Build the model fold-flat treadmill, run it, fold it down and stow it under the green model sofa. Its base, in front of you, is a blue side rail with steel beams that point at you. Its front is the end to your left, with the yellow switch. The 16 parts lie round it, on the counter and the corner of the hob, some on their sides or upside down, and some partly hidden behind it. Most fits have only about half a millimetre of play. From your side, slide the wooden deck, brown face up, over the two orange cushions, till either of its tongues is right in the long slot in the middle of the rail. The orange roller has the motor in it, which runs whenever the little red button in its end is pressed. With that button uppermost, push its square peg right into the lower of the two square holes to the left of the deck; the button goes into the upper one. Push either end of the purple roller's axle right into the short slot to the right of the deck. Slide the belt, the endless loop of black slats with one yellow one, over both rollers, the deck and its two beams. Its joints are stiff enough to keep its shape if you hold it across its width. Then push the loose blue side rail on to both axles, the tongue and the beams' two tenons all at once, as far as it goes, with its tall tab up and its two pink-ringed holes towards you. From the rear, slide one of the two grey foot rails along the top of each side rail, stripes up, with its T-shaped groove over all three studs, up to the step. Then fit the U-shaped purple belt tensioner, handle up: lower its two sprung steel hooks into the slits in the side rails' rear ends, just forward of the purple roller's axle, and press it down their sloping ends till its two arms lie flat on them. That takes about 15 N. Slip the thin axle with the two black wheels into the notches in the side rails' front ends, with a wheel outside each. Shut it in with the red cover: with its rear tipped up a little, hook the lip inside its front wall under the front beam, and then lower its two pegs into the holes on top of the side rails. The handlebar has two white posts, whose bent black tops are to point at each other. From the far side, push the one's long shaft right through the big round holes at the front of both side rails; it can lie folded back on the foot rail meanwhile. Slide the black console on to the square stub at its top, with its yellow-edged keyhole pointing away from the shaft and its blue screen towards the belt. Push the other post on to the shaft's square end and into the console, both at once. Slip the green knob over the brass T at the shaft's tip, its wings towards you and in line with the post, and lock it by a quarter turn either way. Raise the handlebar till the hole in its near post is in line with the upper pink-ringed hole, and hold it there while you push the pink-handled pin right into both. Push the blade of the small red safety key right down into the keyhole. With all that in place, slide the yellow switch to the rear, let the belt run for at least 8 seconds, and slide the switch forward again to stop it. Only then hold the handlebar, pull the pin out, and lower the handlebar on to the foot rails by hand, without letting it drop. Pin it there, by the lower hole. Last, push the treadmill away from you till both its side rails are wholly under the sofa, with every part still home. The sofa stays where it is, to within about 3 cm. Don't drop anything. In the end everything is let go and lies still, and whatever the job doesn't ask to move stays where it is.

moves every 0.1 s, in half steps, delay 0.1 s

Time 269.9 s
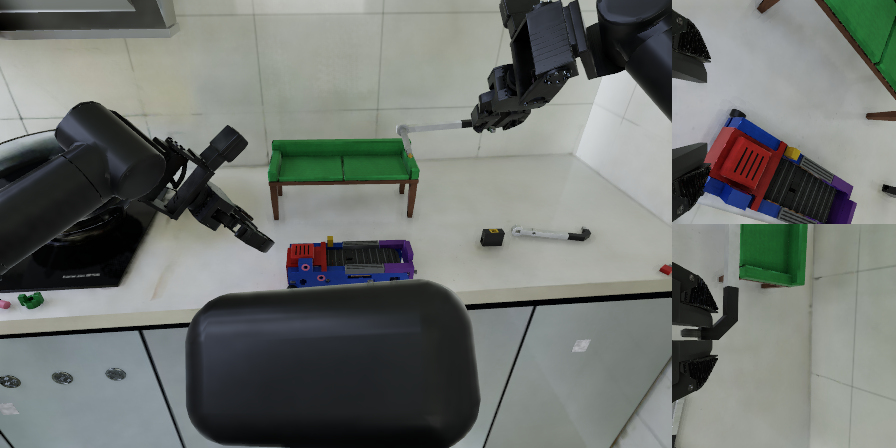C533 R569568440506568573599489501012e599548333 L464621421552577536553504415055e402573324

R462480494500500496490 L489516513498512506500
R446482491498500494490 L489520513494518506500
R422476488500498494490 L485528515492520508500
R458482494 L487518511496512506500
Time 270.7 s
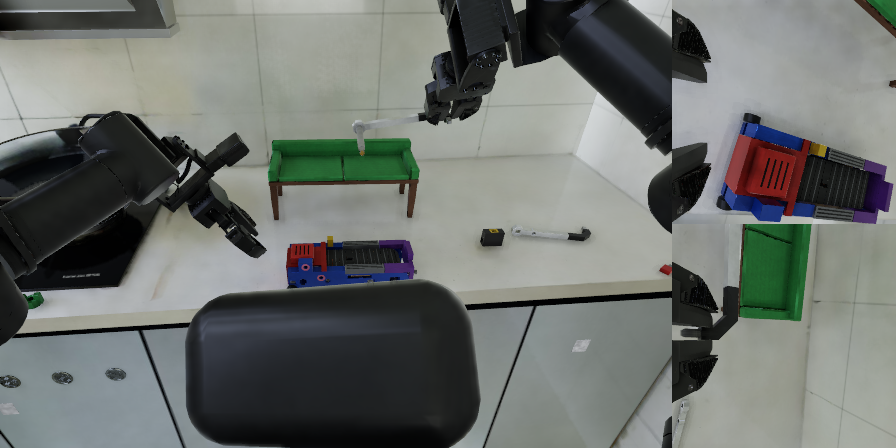C533 R547566438511569572598482502012e587544337 L463629424554581521535501406055e410573329

R464520504500500496490 L498516504
R451532510500500496490 L496504502
R433544509498496494490
R460526504
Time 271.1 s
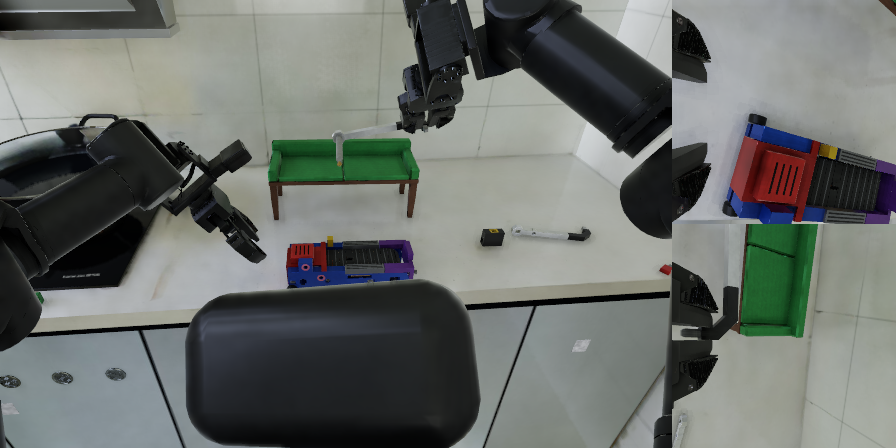C533 R538571439512569572598479503012e582546340 L463631425554582520534500406055e412574331

R470532509498500498490
R467544514500500496490e478506509
R455560516e469510513
R474536509
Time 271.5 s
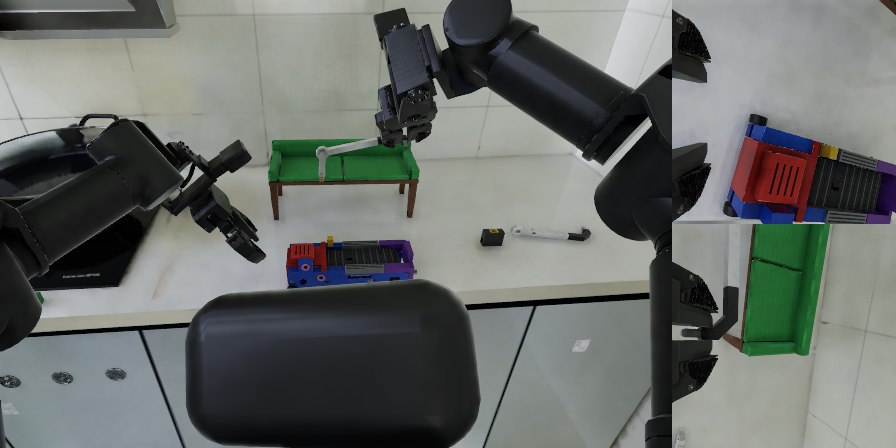C533 R531580441513569572597477503012e577548342 L462631425554582520535500406055e412574331

R477538511498500496490
R475550519
R469566521498498496490
R485542511
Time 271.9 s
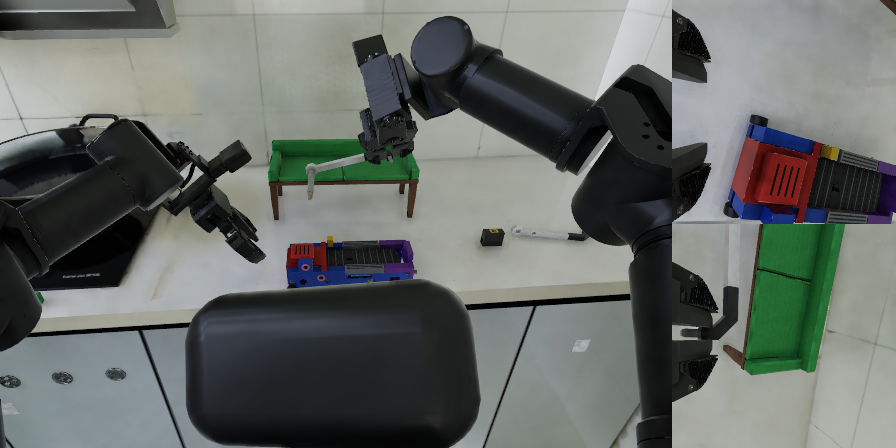C533 R526590444515569571597475504012e573551344 L462631425553582520535500406055e412574331

R487542513
R483552519500500498490
R479570519
R487544513
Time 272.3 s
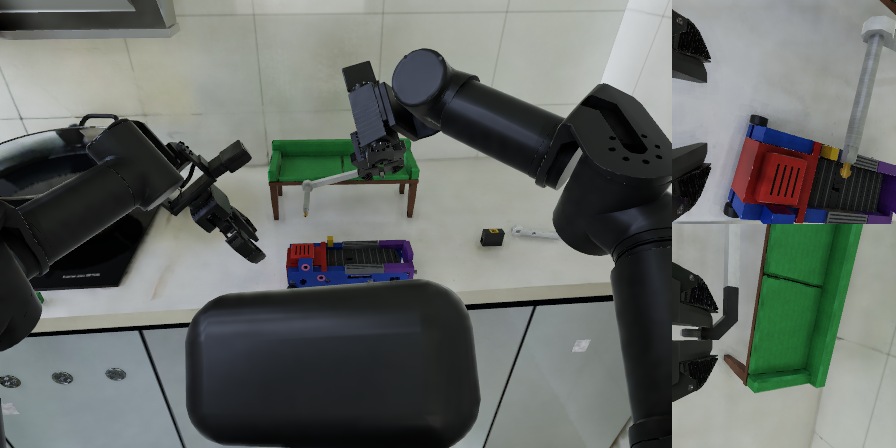C533 R523601447516569571596473505012e569556346 L462631425553582520535500406055e412574331

R493542516
R491550522
R489564517
R495544514
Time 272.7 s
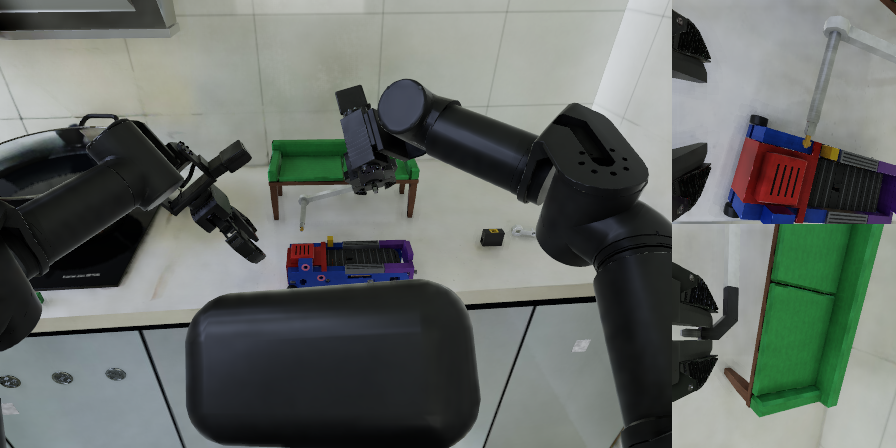C533 R521611451516569571596473505012e567561348 L462631425553582520535500406055e412574331

R497532512e486528507
R497528514e488526505
R494532508
R494522508
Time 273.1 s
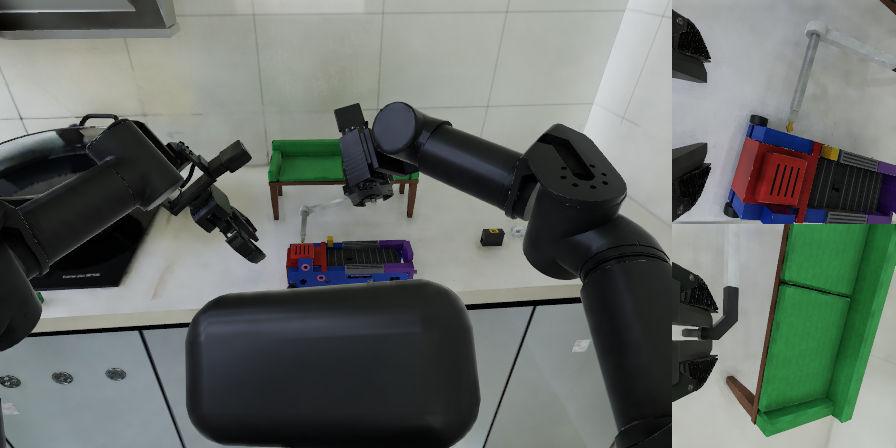C533 R521618453516569571596473505012e565565349 L462631425553582520535500406055e412574331

R498516508
R498508506
R500506504
R500508504
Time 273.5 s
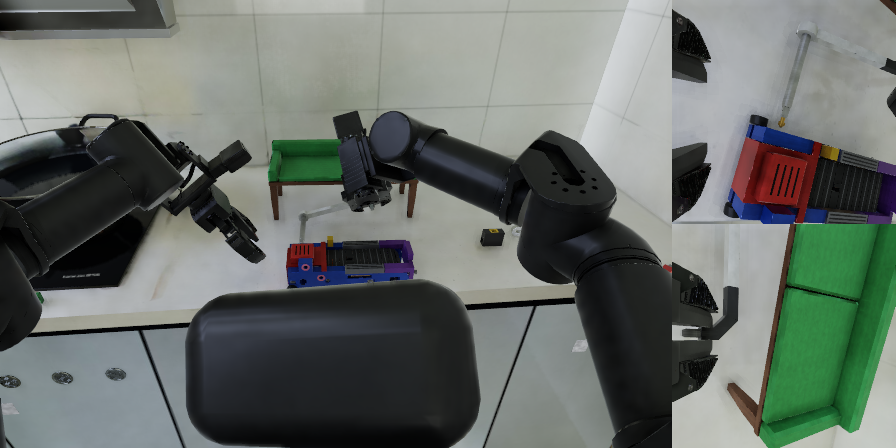C533 R521620454516569571596473505012e564567349 L462631425553582520535500406055e412574331

R498512502
R498510502
R498510502
R498506502
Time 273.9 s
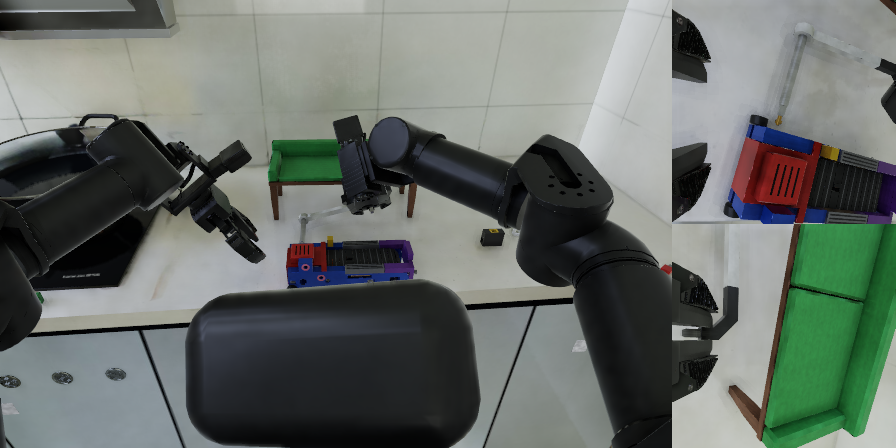C533 R521623454516569571596473504012e564568350 L462631425553582520535500406055e412574331

hold
hold
R498496502
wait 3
R502496502500498498490
R506494502502496498490
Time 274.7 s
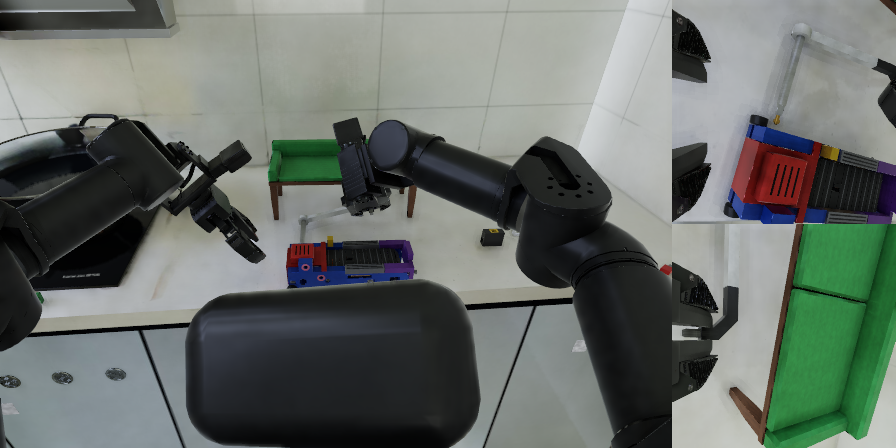C533 R521623454516569571596473505012e564568350 L462631425553582520535500406055e412574331

R506494496
R504498490
R497498488
R497498488
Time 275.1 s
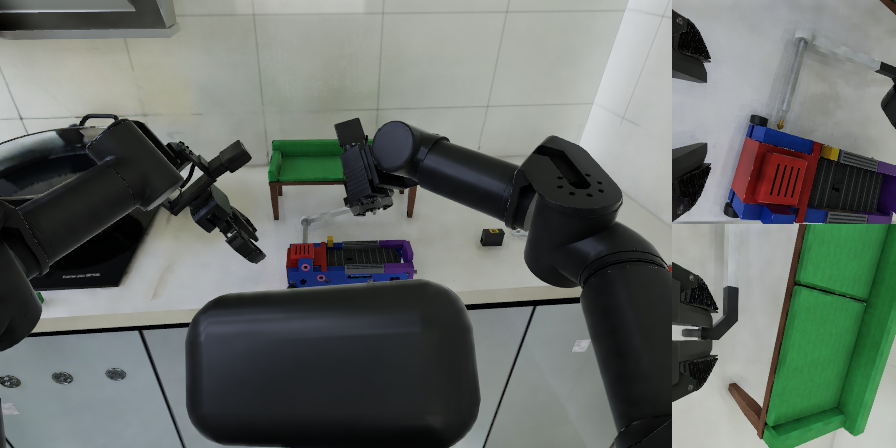C533 R522623453516568571596472506012e567568349 L462631425553582520535500406055e412574331

R499498488
R499500488
R497500488
R497500488
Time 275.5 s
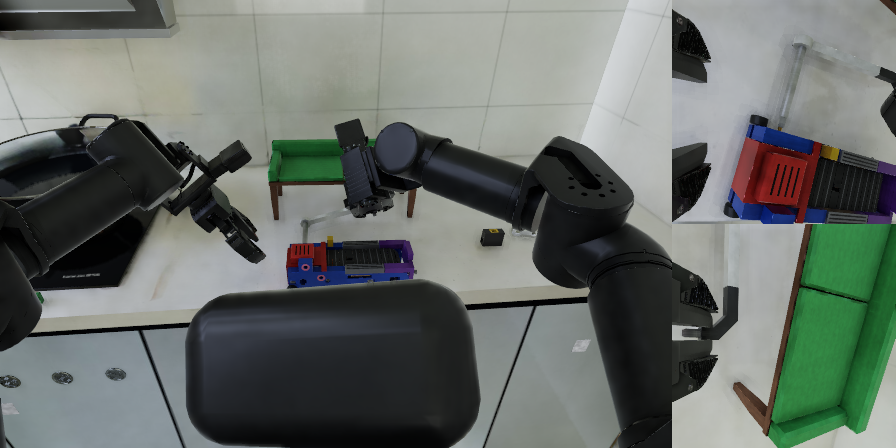C533 R522623451516568572596472506012e569568349 L462631425553582520535500406055e412574331

R499500488
R499500488
R499500488
R499500488
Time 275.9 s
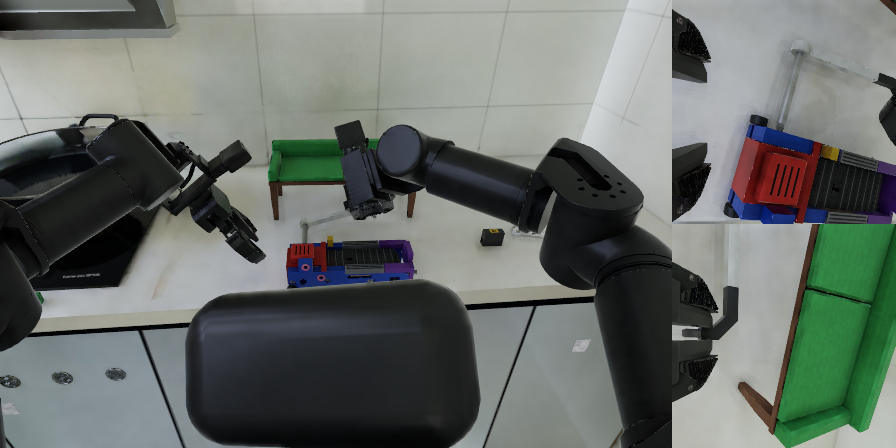C533 R522623449515568572596472506012e572568349 L462631425553582520535500406055e412574331

R499502488
R499500486
R499500488
R498500494
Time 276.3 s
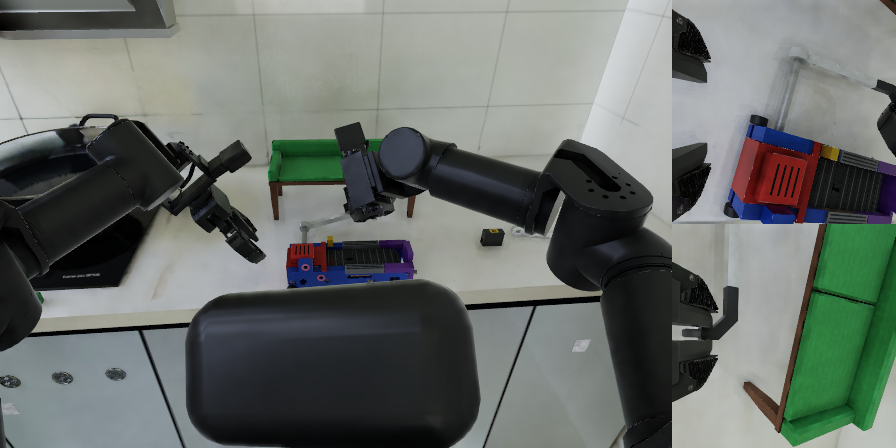C533 R522623447515568572596472506012e573569349 L462631425553582520535500406055e412574331

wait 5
R500502498498498500490
hold
R500502492
R501500488
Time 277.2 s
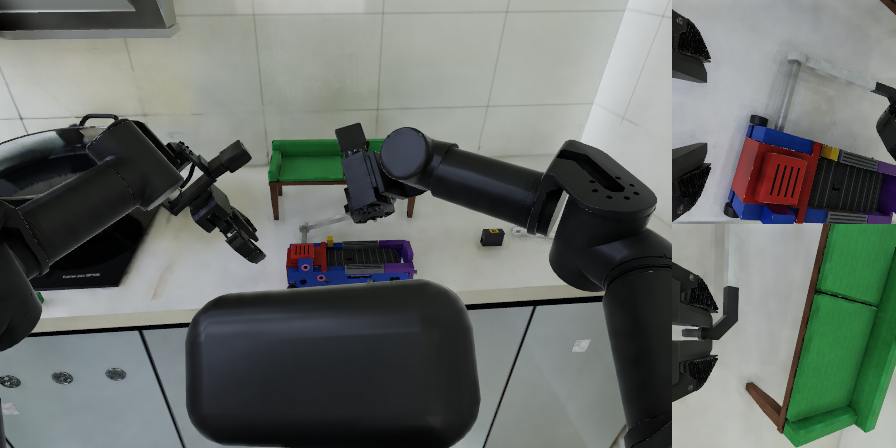C533 R522623446515569571596472507012e574569349 L462631425553582520535500406055e412574331

R500500490
R500500490
R501500488
R500498490
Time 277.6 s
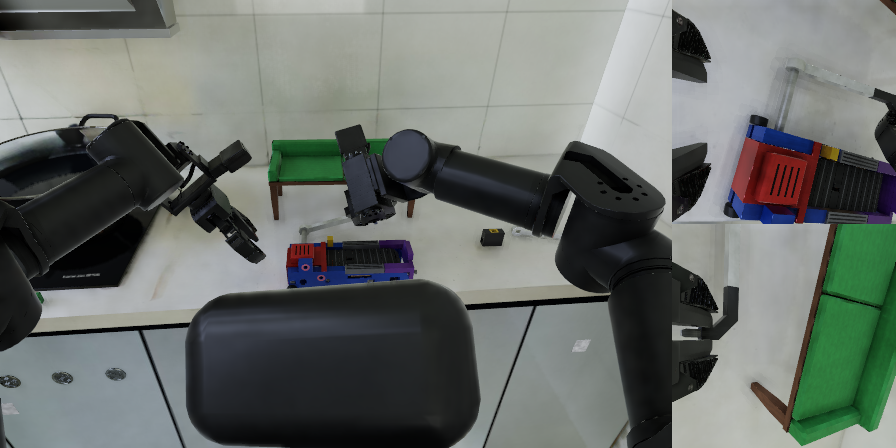C533 R522623443515569571596472507012e576569348 L462631425553582520535500406055e412574331

R500498490
R501500488
R500500490
R500500490
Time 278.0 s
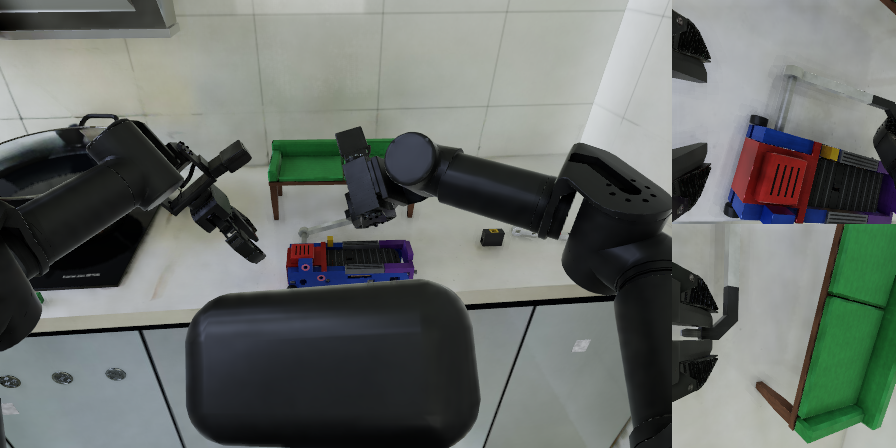C533 R522623441515569571596472507012e578569348 L462631425553582520535500406055e412574331

R501498488
R500498490
R500500490
R501500488
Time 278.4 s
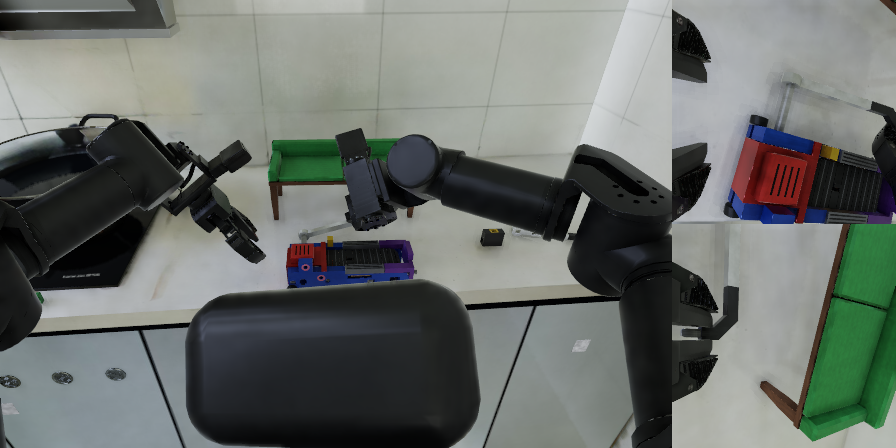C533 R522623439515569571596472507012e580569347 L462631425553582520535500406055e412574331

R500500490
R500498494e502488498
Re500488498
hold
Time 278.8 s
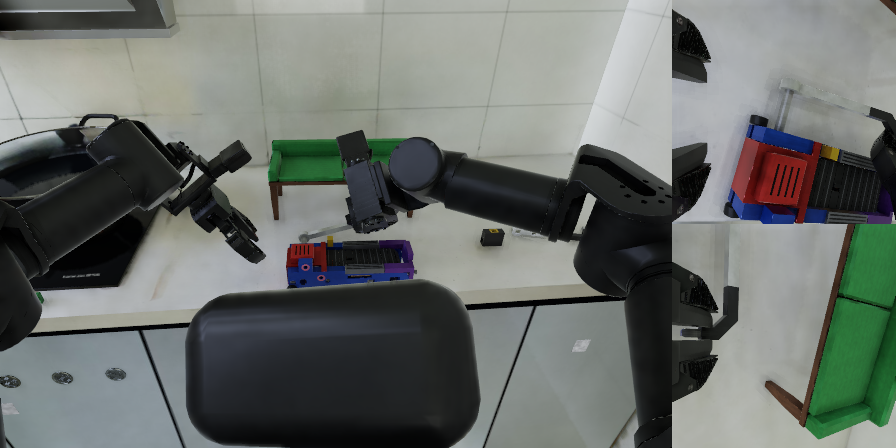C533 R522623437515569571596472507012e581569347 L462631425553582520535500406055e412574331

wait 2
R500498500
R500498498500498498490
R502500492
R503500488
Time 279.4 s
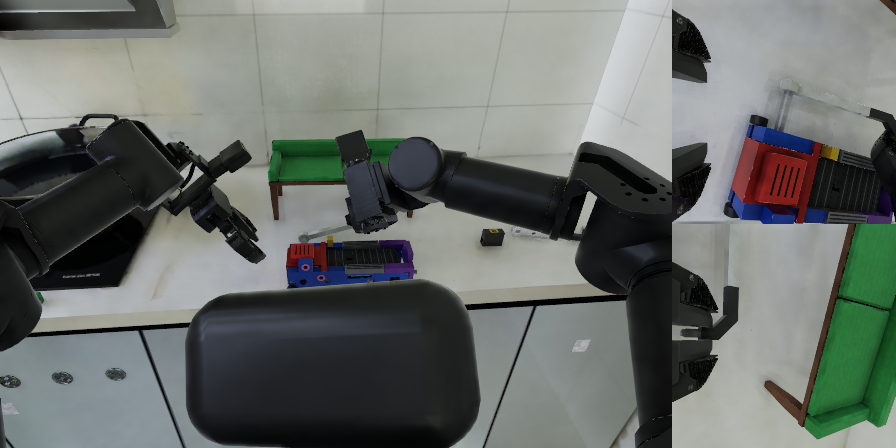C533 R522623436514569571596472508012e581568347 L462631425553582520535500406055e412574331

R501500488
R500500492
R502500492
R503500488e508486494
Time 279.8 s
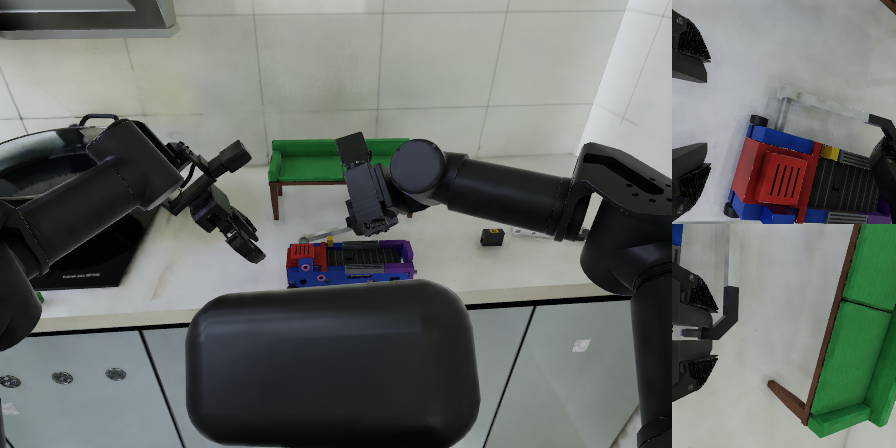C533 R522623434515569571595471508012e583568346 L462631425553582520535500406055e412574331

R503500488e508482494
R502500494
R502500492
R502500490
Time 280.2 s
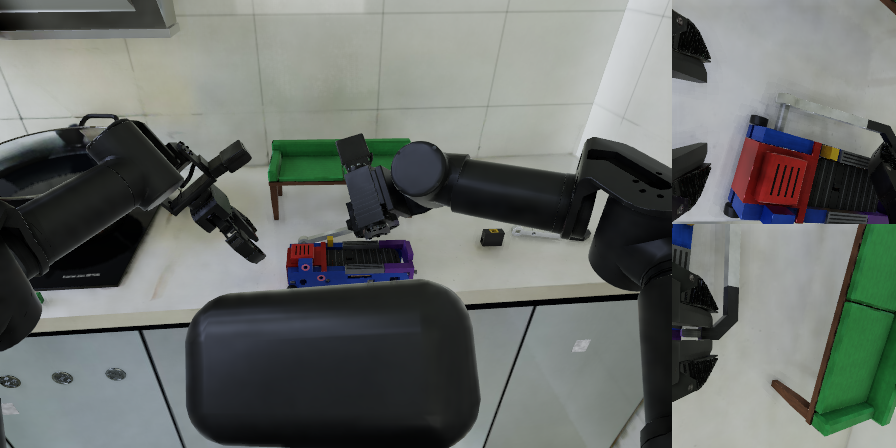C533 R523623433514569571596472508012e584566346 L462631425553582520535500406055e412574331

R501500488
R500500492
R500500490e504484496
R503500488e506482494
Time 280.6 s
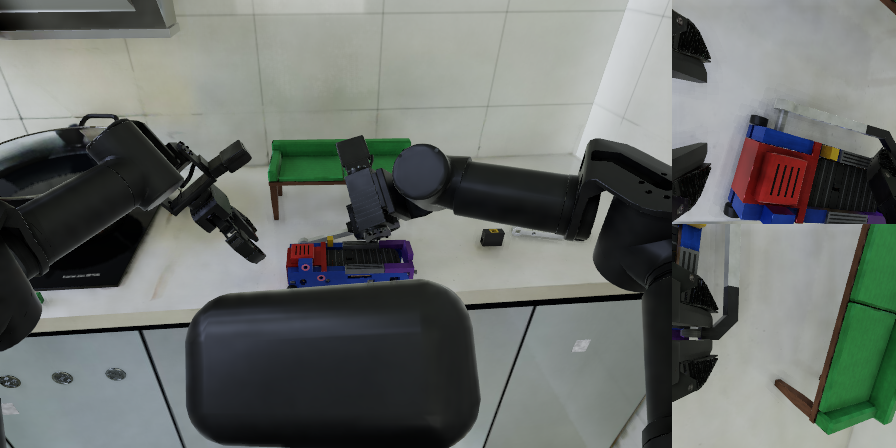C533 R523623431515569571596472508012e585565345 L462631425553582520535500406055e412574331

R503500488
R502500492
R500500496
hold
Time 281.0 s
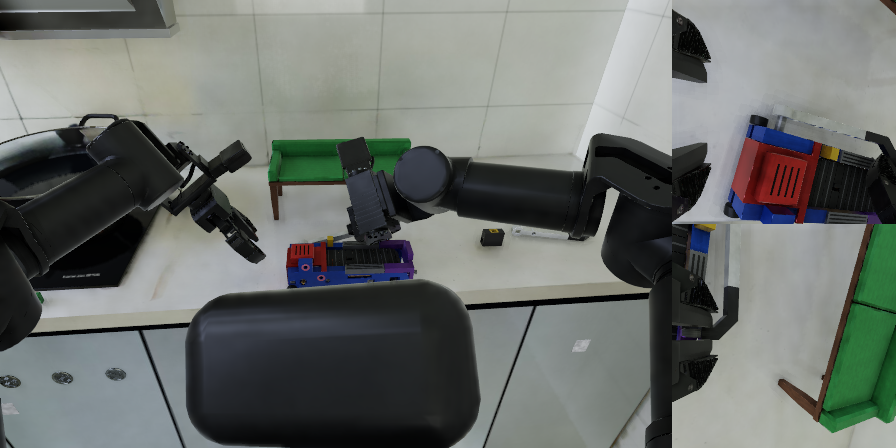C533 R523623429514569571596472508012e586564345 L462631425553582520535500406055e412574331

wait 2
R502506500500500504490
R504510500500500508490
R504514500500500508490
R504512500500500508490
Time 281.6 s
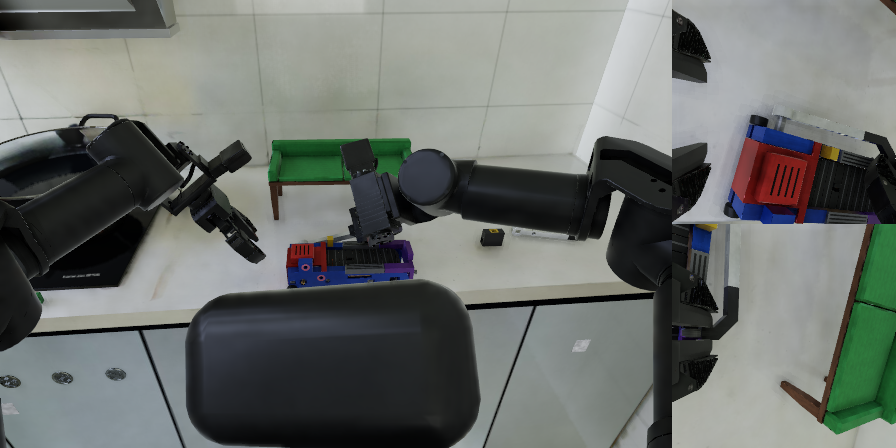C533 R523624429512569571597475508012e587565344 L462631425553582520535500406055e412574331

R504510500
R504508498
R502506498
R502506500
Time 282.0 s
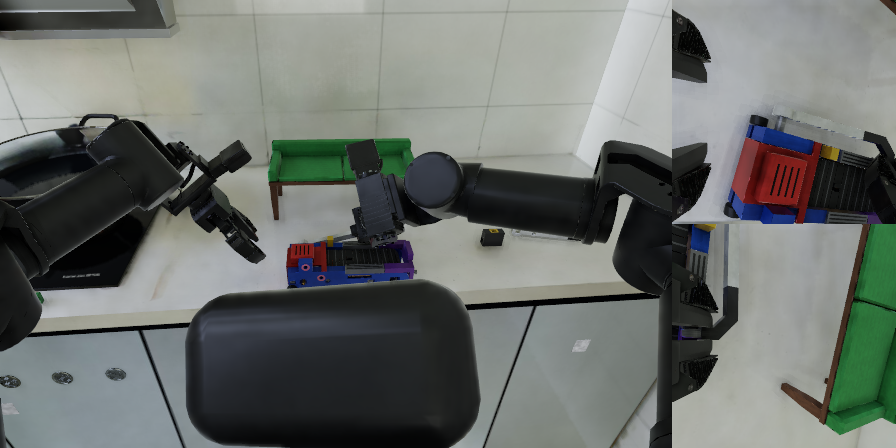C533 R523624429510569571597478508012e589565344 L462631425553582520535500406055e412573331

R502508500
R504508498
R504506498
R502506500
R502508500
R502508498
R504506498
R504506500
R502508500
R502508498
R502506498
R504506500
R502508500
R502508498
R502506498
R504506500
R502508500
R502508498
R502506498
R502506500
R502508500
R504508498500500498514 L502494500506514506506
R504506498500500498513 L504488498511528515506
R501496488498500500511 L512486503513534517511
R495486476498500500505 L516488505513534517508
R490470465 L522496505513534517512
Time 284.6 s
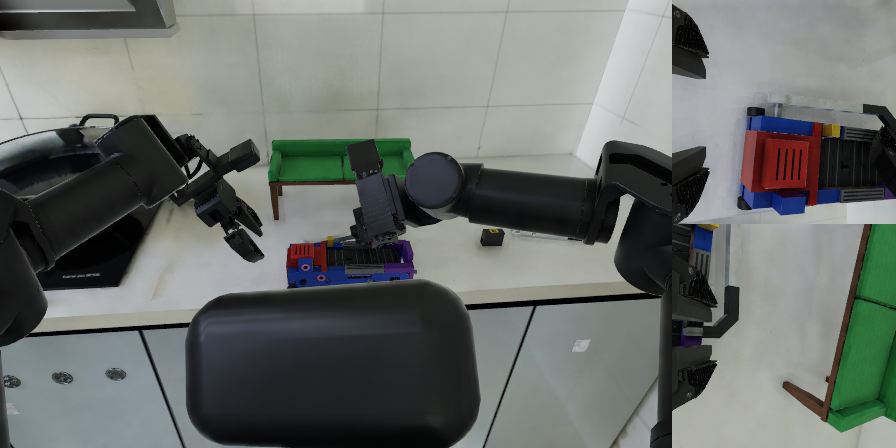C533 R523624427511570571597477508023e590564343 L465629425549586515512511401064e415572332

R488458463 L524498505511532517509
R491468478e506470490 L516498503508518510506
R496486492e500472492 L518500505508520510509
R502496500 L524502507511528515507
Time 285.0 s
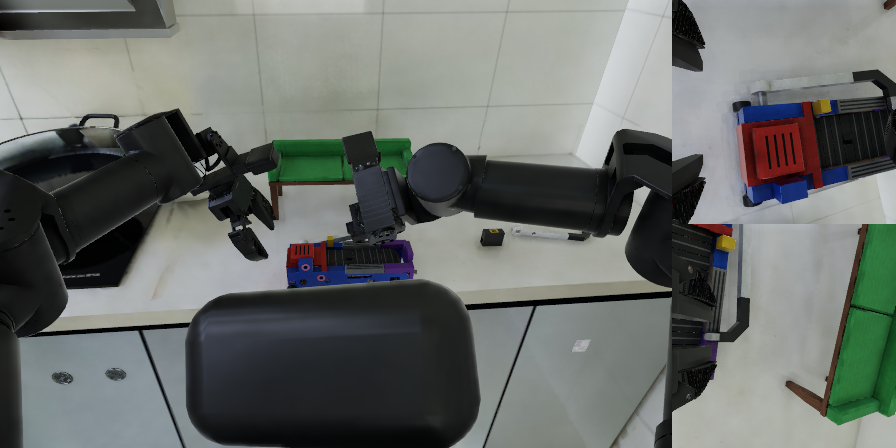C533 R522618422510569571597478508023e591561342 L468629425543589513493517402074e420571335

L532504508511532515505
L526506505509528512500
L516506505508520510500
Re498480496 L512510503506514508500
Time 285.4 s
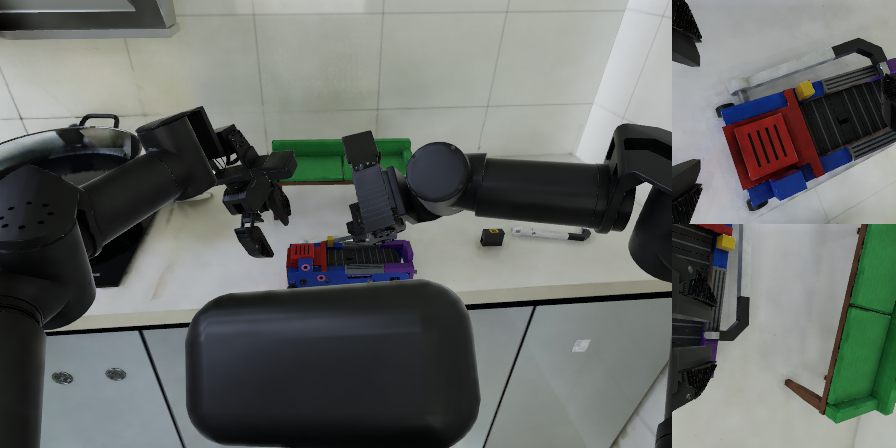C533 R522618422510569571597477508023e590559342 L474630427537592511472523407079e427571337

Re496478494 L508510502504512506500
R504498502 L508510502504512506500
L508510502504510506500
L510510500504510506500
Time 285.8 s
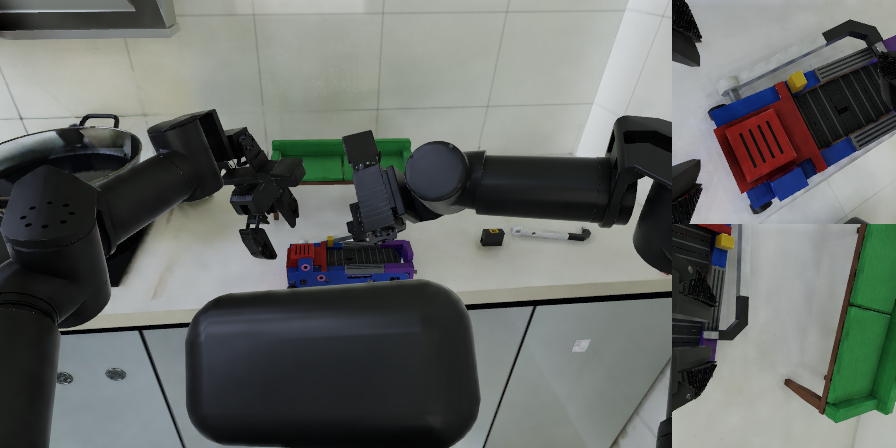C533 R522618422510569571597477508023e590557341 L476631427535593511464524410079e430572338

L508510500504510506500
Re498486496 L504506502502506504500
Re498486496 Le502512502
Le496510500
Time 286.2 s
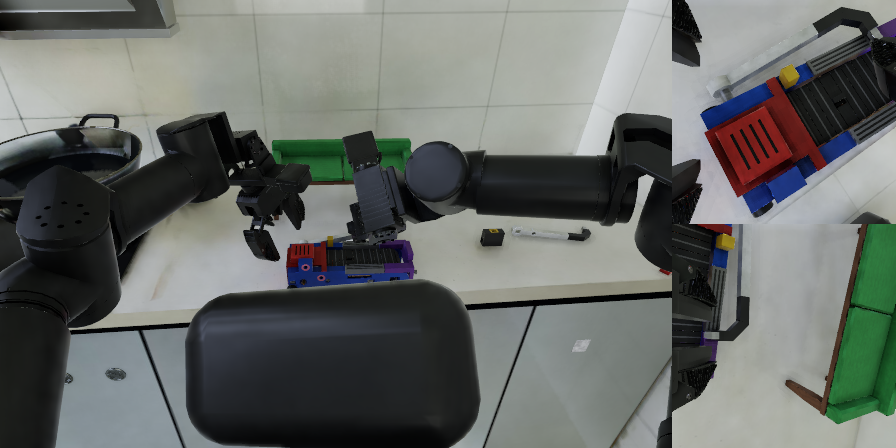C533 R522618422510569571597477508023e590556341 L477633427531594511458524413079e432573339

hold
hold
hold
L504516500
L508532500
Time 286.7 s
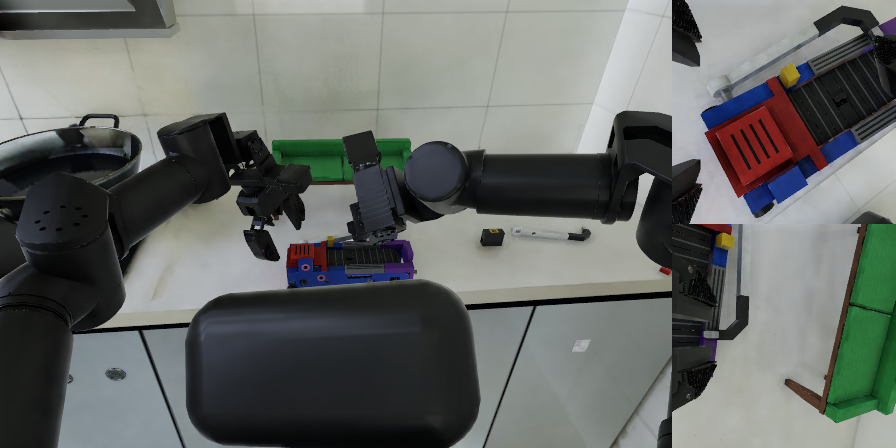C533 R522618422510569571597477508023e590555341 L478633428532594511458525412079e432574339

L506530496
L506524490
L507520486
L503518486
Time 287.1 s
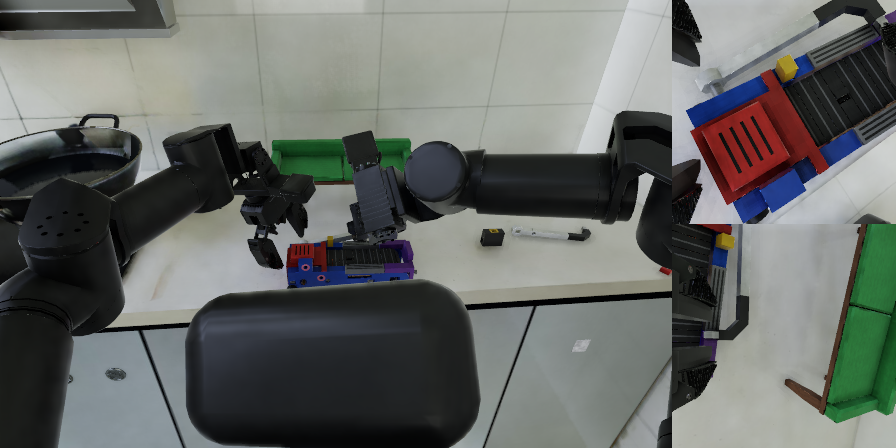C533 R522618422510569571597477508023e590555341 L479638426532594511459525412079e431576338

L501510486
L501504484
L501502484
L500498490
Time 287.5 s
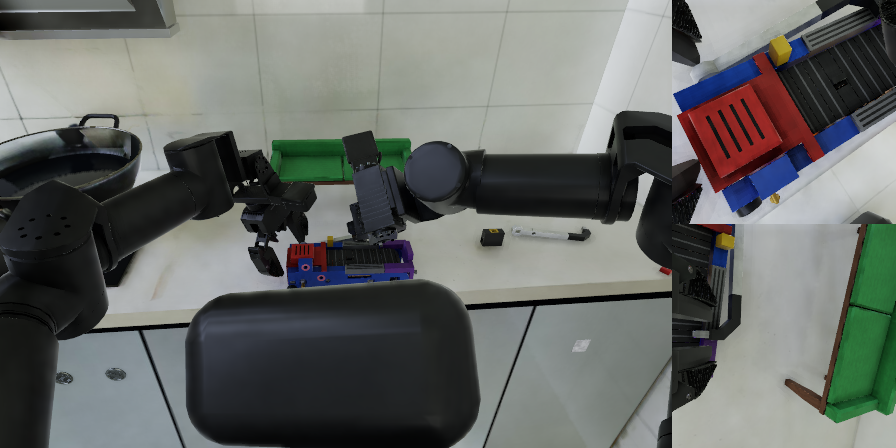C533 R522618422510569571597477508023e590555341 L479640424532594511459524412079e427576337

L500498490
L501498486
L501500488
L502500494
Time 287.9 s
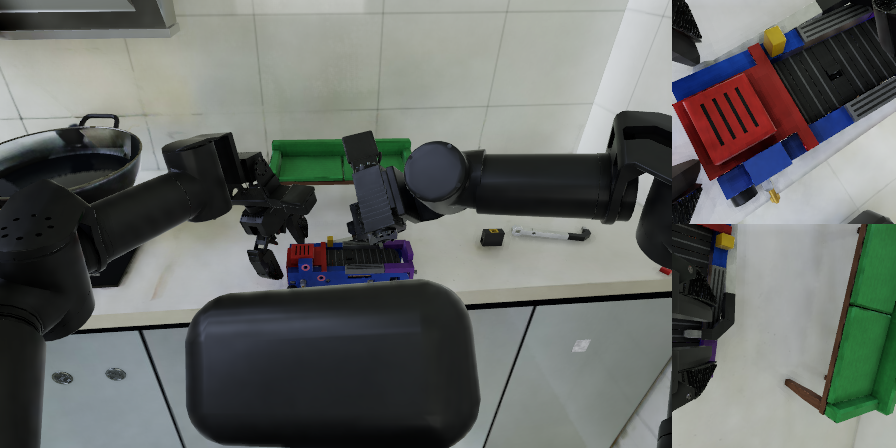C533 R522618422510569571597477508023e590555341 L479640422532594511459525412079e424575336

L502500496
L502500496
L502500496
L502500496
L502500496
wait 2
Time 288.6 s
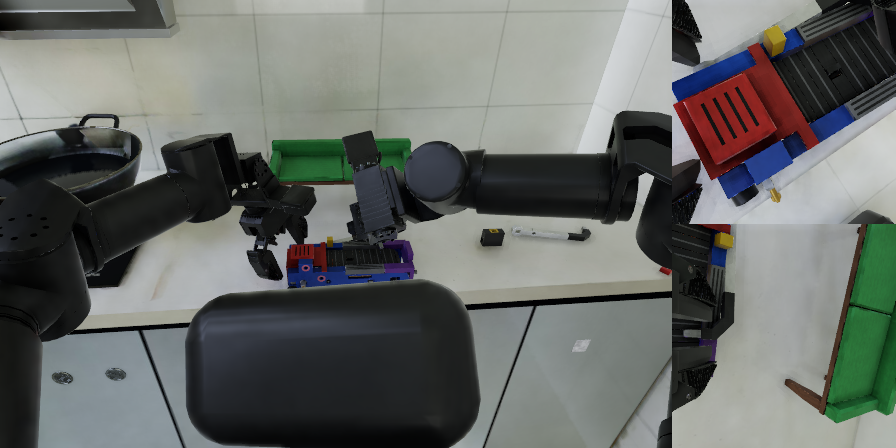C533 R522618422510569571597477508023e590554341 L479640421532594511459525412079e423575336

hold
R502488494500490492500
R506476490499480486500
R512472495499472480507
R518478499501470476507
R522482501499472476508
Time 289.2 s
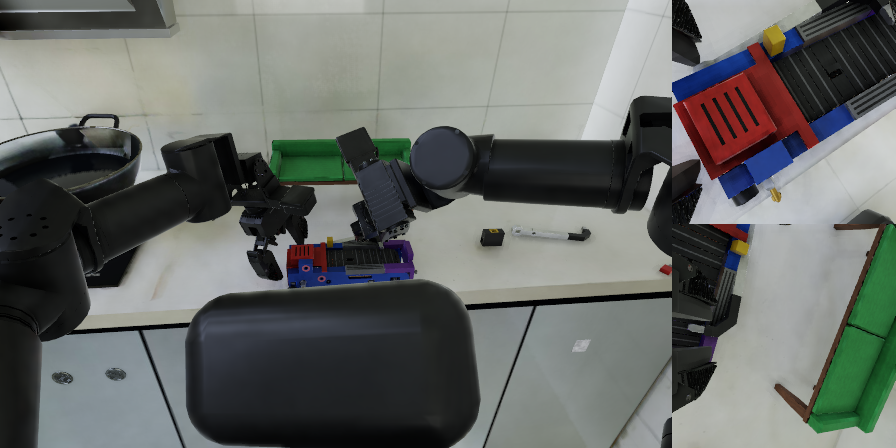C533 R523614420506569572590465526028e591551339 L479640421532594511459525412079e423575336

R524484501499472476505
R526484505501472476506
R528488501499470476505
R532488502499470476506
